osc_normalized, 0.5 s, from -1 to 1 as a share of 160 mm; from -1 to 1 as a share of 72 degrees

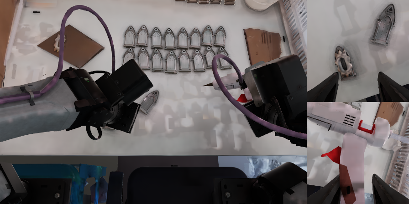R 185 -262 141, 46 -20 -86, 34 -86 38, 41. L 190 63 71, 27 -11 -96, -35 -94 1, 54. Camera -14 9 663, 37 -5 -93, 0 -100 5

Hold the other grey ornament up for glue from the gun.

[0.000, 0.000, 0.000, 0.000, 0.000, 0.000, 1.00, 0.059, -0.228, -0.240, -0.008, -0.036, -0.148, -0.21]
